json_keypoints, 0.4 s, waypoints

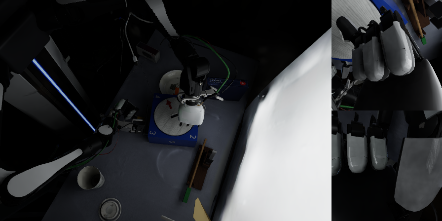R 280 38 29, 25 -2 -97, 57 -80 17, 22, tips 44 98 70, 47 49 75, 26 77 10, 41 75 -2, 54 74 -18. L 473 162 149, -59 31 -75, 33 -75 -57, 21, tips 40 -95 74, 40 -47 77, 23 -72 14, 36 -75 1, 53 -72 -12. Camera 560 -223 948, -18 37 -91, 90 44 0
{"right": {"points": [249.7, 40.7, 144.9, 267.7, 54.9, 25.2, 292.1, 20.8, 32.3], "thumb": [43.6, 98.3, 70.5], "index": [47.2, 49.0, 75.3], "middle": [25.5, 77.5, 10.5], "ring": [41.0, 74.8, -2.4], "little": [54.0, 73.6, -18.2]}, "left": {"points": [543.3, 124.5, 238.1, 479.7, 146.7, 136.7, 466.2, 177.7, 160.4], "thumb": [39.5, -94.8, 74.2], "index": [39.6, -46.8, 76.7], "middle": [23.4, -72.4, 14.5], "ring": [36.4, -74.7, 0.7], "little": [52.5, -72.3, -11.8]}}

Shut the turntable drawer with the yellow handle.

{"right": {"points": [263.7, 44.3, 144.2, 285.7, 59.2, 25.5, 308.3, 27.3, 32.4]}, "left": {"points": [532.9, 118.3, 226.5, 468.9, 142.6, 126.0, 456.3, 171.7, 148.7], "thumb": [39.5, -95.1, 74.3], "index": [39.7, -46.5, 76.8]}}
